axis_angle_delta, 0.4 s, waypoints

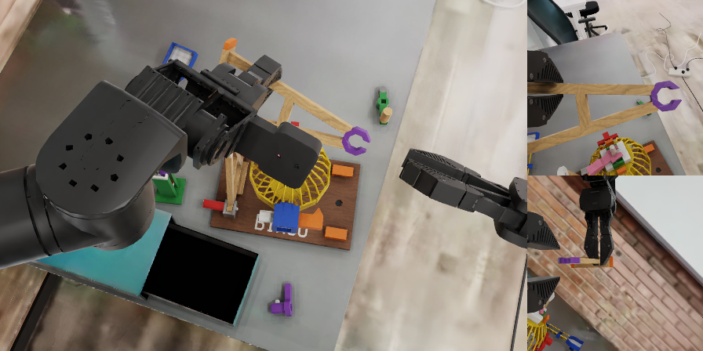R 396 -150 356, 43 90 0, 63 -30 -71, 34. L 505 35 386, 64 -31 -70, -55 46 -70, 13. Camera 154 42 1013, 33 0 -94, -1 -100 0

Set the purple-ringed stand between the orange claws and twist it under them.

right position: 1.8 3.4 -0.3; rotation: -0.47 -0.88 -0.10 0.2; gripper: 3.4
left position: 0.0 0.0 0.0; rotation: -0.81 -0.07 0.58 0.1; gripper: 0.0
